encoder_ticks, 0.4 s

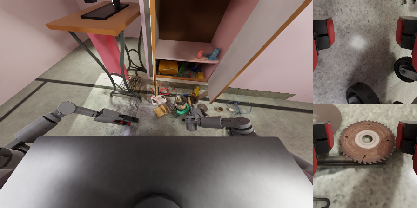R joints 137 -82 -24 53 29 -83 -32, 552 -552 33, 31 -68 -66, -91 -41 0, 106. L joints -89 -49 115 -109 -73 65 -23, 427 223 158, 6 -69 -73, -6 -73 68, 106. Torso joints 10. Base. Camera 139 1 931, 54 0 -84, 0 -100 0
3610,1115,1773,2656,2380,1104,1681,106,1035,1485,3360,807,1217,2784,1786,106,10,0,0,2048

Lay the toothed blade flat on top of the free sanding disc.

3607,1109,1770,2644,2382,1110,1679,106,1035,1485,3360,807,1217,2784,1786,106,10,0,0,2048
